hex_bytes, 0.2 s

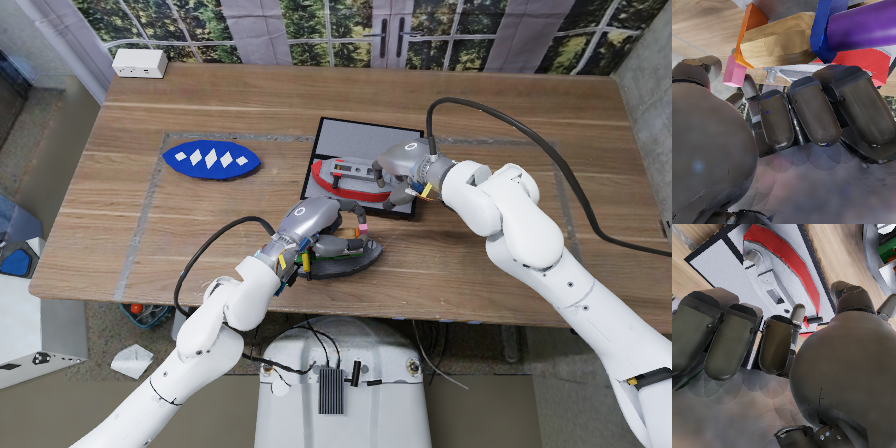R 88 677 381, -3 100 -1, 10 -1 -99, 32, tips -68 -143 227, -67 -186 228, -31 -144 132, -12 -150 119, 3 -158 114. L 41 693 311, 68 74 6, -6 -2 100, 22, tips -65 149 220, -64 179 221, -29 146 128, -12 151 120, 5 160 111. Camera 855, -1 91 42, 100 2 0

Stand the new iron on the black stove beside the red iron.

800800800800800800AD58008008008008008008008008008008008008008008008037F87FE7FB7FC804BF88008008007FB80C804800800800800800800800800800
